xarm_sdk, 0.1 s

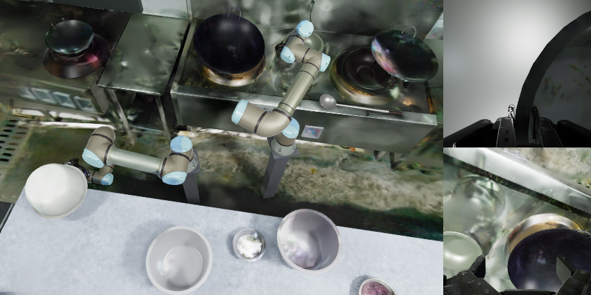R 374 -360 443, 50 0 -87, -2 100 -2, 88. L 39 949 145, -23 9 97, -90 36 -24, 21. Camera -896 258 1676, 50 -10 -86, -19 -98 0
right.set_servo_cartesian([373.6, -360.0, 442.9, -179.0, 29.8, -178.1])
right.set_gripper_position(850)
left.set_servo_cartesian([38.9, 949.0, 144.9, -13.9, -0.2, 68.5])
left.set_gripper_position(199)

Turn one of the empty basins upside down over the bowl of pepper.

left.set_servo_cartesian([42.9, 944.7, 138.3, -13.1, 0.1, 68.3])
left.set_gripper_position(2)
